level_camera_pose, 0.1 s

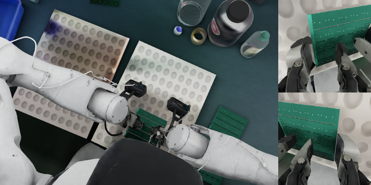R 62 1195 43, -31 94 16, 84 35 -41, 37. L -13 1194 78, 33 93 -15, 84 -36 -41, 36. Camera 1255, 0 99 15, 100 0 0
R515799261469594516584535459037 L497799270533593485584464459036

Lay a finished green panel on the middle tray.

R505798261467593516584537461036 L489798268534593484583463459035
